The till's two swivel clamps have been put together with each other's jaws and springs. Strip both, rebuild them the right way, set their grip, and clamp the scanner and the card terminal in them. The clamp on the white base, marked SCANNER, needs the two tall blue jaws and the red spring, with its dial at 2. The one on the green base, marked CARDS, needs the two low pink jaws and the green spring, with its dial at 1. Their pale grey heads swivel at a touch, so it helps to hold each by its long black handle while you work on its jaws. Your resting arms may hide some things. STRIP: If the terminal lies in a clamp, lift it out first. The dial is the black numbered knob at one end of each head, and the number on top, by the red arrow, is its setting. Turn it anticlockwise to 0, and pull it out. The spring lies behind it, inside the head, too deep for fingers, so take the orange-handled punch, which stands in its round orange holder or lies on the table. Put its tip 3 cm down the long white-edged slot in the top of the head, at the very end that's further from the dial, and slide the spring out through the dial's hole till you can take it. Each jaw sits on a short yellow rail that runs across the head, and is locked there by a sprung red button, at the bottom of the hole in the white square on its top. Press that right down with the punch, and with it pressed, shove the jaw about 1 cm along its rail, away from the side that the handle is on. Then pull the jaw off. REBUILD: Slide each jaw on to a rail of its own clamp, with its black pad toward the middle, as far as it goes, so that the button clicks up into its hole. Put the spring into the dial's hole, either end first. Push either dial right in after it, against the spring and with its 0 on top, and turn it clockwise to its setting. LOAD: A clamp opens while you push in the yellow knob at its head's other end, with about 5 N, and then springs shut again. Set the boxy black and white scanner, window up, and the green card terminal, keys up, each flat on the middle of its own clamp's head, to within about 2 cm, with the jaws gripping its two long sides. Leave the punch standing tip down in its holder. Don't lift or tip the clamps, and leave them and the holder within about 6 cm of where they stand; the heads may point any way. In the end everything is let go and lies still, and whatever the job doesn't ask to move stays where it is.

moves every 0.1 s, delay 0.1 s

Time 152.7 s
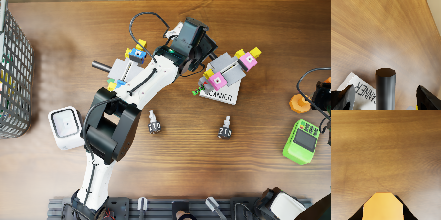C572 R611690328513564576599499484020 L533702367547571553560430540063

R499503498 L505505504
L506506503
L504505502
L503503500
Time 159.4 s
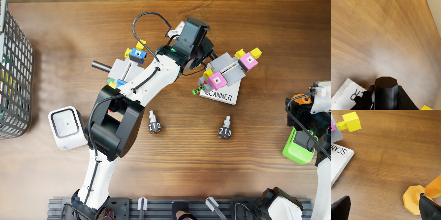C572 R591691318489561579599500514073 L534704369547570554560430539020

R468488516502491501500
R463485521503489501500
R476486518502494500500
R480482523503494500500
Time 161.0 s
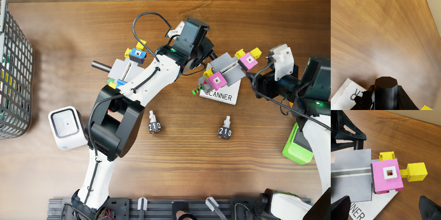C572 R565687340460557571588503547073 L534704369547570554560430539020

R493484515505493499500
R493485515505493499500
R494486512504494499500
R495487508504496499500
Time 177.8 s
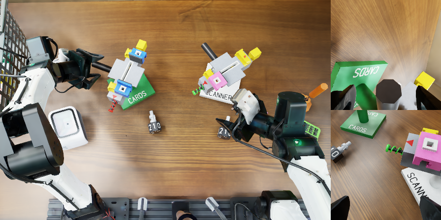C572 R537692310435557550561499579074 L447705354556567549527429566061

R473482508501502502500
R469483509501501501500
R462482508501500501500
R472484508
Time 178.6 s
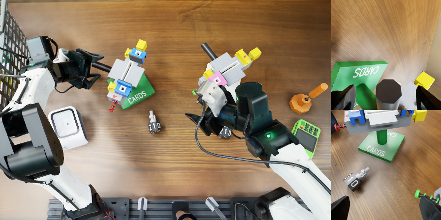C572 R515686312431557545555500583074 L447705354556567549527429566061

R470485510502500501500
R466485510502500501500
R459484511503498502500
R468486509503500502500
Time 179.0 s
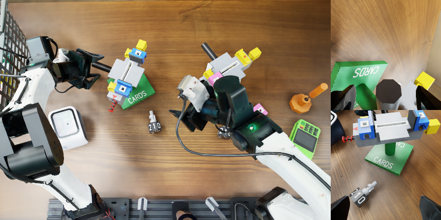C572 R503683315430557543552500585074 L447705354556567549527429566061

R469488510502500502500
R464488511502499502500
R458487513502497502500
R467489510502498502500
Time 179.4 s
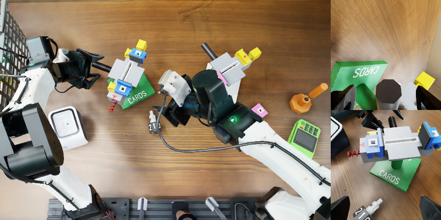C572 R492682318428557540549500587074 L447705354556567549527429566061

R468491511502497502500
R469492511502497502500
R468493511502496503500
R472494508502496502500
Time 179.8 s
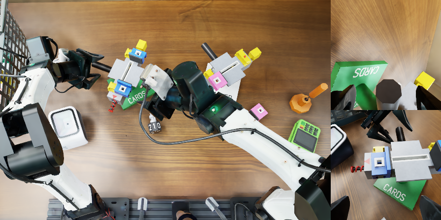C572 R481682322427557537545500589074 L447705354556567549527429566061

R476493507502497502500
R479494506502497502500
R484496505502496502500
R486497504502496502500
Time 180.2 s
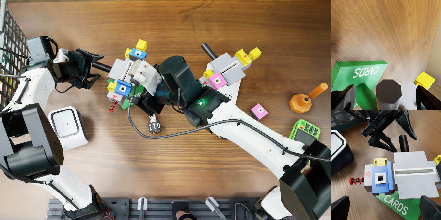C572 R477683324426557536544500590074 L447705354556567549527429566061

R487496503502496502500
R487495503503496503500
R487495503503495503500
R487496503502495502500
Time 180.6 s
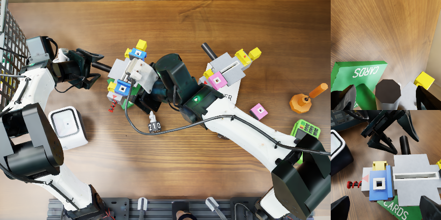C572 R474684325425556534542500591074 L447705354556567549527429565061

R489494501502496502500
R492493500502497502500
R494493499502498502500
R494493499502498502500
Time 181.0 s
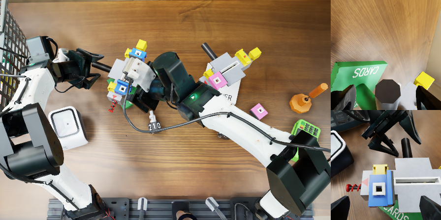C572 R473684326424556533540500592074 L447705354556567549527429565061

R495493499502498502500
R494493499502498502500
R495494499501498502500
R496496499
R498499499
hold
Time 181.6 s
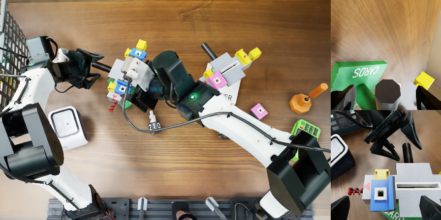C572 R472683326423554533539500592074 L447705354556567549527429565061

hold
hold
hold
L500500500500500500460
L500500500500500500460
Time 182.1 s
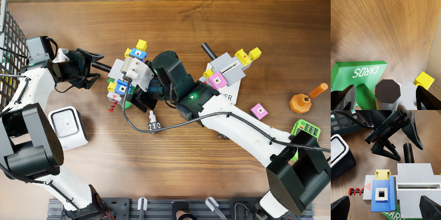C572 R472683326423554532539500592074 L447705354556567549527429565042

L500500500500500500473
L500500500500500500492
L500501499500500500494
L500501499500500500494
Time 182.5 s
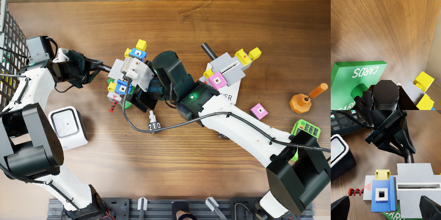C572 R472683326422554533538500592074 L447704354556567549527429565020

L500501499499500500494
L500501499499500500504
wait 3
R497506500
R493513500500499500500
R492519500
R493522500
R496517499499499498500
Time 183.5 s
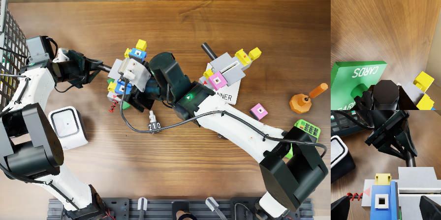C572 R468687327422553532537499593074 L447704354556567549527429565020

R497514500
R497512501
R497511501
R498508500
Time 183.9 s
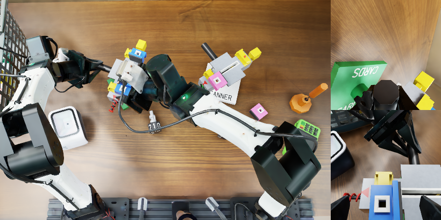C572 R467690327422554531537499593074 L447704354556567549527429566020

R498506501
R497507501
R496509502
R496508502
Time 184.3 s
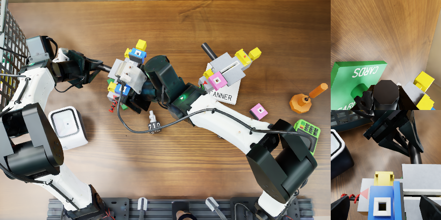C572 R466692327422554531536499593074 L447704354556567549527429566020

R498504502
hold
R500498502
R500499502
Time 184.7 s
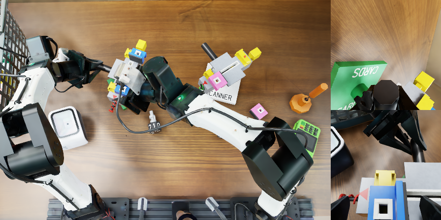C572 R466693327422555530536500593074 L447704354556567549527429566020

hold
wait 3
R501500501500501500460
R500500500500501500460
R500500500500501500476
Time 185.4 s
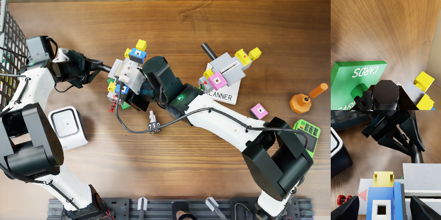C572 R466693328422554531537499593036 L447704354556567549527429566020

R500500499500500500494
R501500500
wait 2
R506501498499500500506
R512501496
R511501495
R514502493
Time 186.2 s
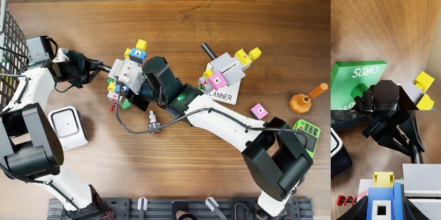C572 R465693327422554531537499593034 L447704354556567549527429566020

R517502491
R520502491
R520502492
R523502492
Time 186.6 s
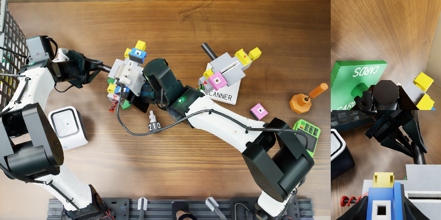C572 R465693326421552531536499593034 L447704354556567549526430566020

R525502493499501497500
R525502494
R520501494
R516501495
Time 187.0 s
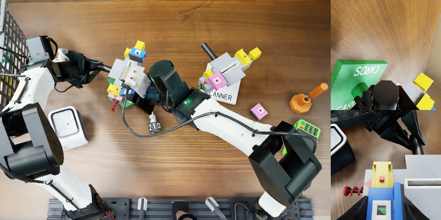C572 R470693325422554531537499593034 L446704354556567549526430567020

R513501496
R511500496
R511500496
R511500496
R511499496
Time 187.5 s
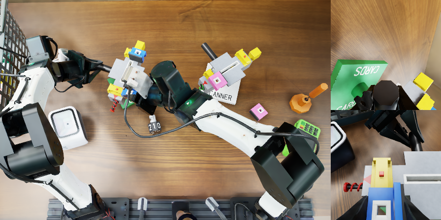C572 R471694325422554531537499593034 L446704354556567549526430567020

R507499497
R503497498
R501497498
R500499498
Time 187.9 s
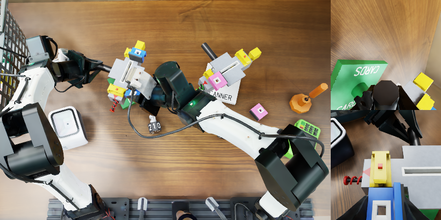C572 R473693324422555531537499593034 L446704354556567549526430566020

hold
hold
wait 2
R510500497500502500490
R520499494500503500490
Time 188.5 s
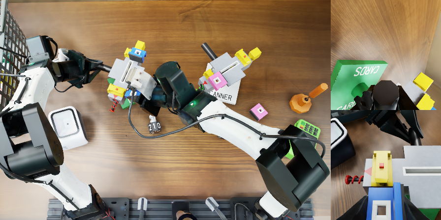C572 R474694323423555531537500593034 L446704354556567549526430566020

R528506494500511500490
R530511496501517501490
R532520496499523500490
R535526498498527499490
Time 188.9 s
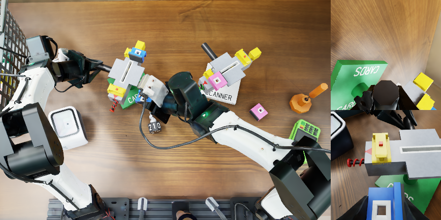C572 R485698319427554542549499587034 L447704354556567549526430566020

R535525499498528499490
R534524499498529499490
R535523500499529500490
R536522500499530500490
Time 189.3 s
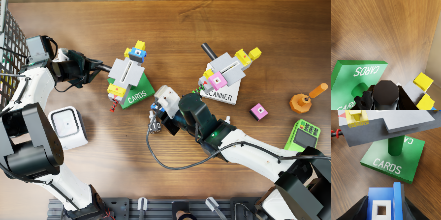C572 R494705316438556555567500575034 L447704354556567549526430566020

R538523499499530500490
R538522499500530500490
R537520499500530500490
R535518500500528500490
